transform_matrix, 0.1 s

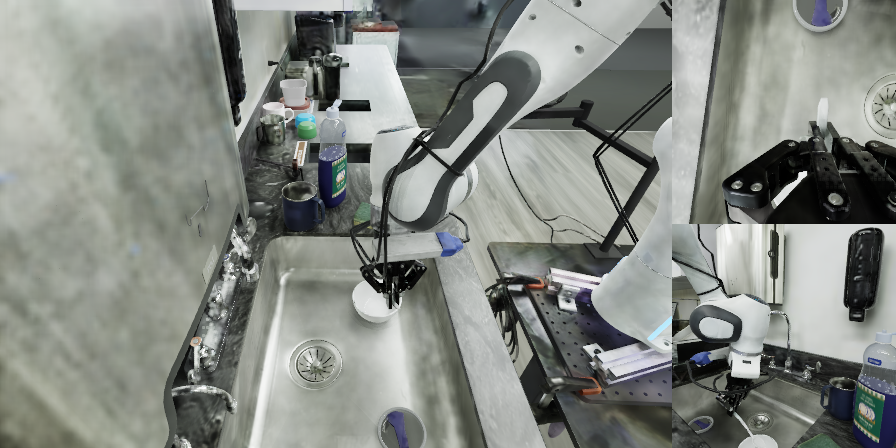R 480 -8 149, -5 27 -96, 98 18 0, 9. Camera 583 483 736, 2 -78 -62, -100 -3 0
matrix: -0.167 0.985 -0.052 0.480 0.947 0.175 0.268 -0.008 0.273 -0.004 -0.962 0.149; gripper: 0.009

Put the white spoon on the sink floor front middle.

matrix: -0.038 0.996 -0.078 0.487 0.972 0.055 0.227 0.000 0.230 -0.067 -0.971 0.149; gripper: 0.000
